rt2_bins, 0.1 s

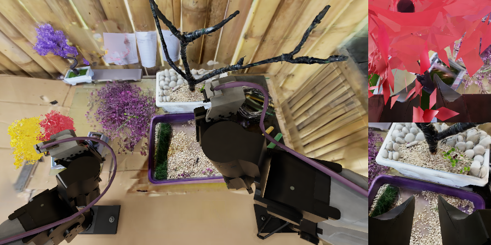R 250 -43 192, 91 25 -32, 27 -96 1, 31. L 214 321 66, 86 46 -23, 46 -89 -5, 15. Camera 66 6 547, 42 0 -91, -1 -100 -1

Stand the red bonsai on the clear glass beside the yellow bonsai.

0 128 128 128 128 128 128 164 128 127 128 128 128 128 255
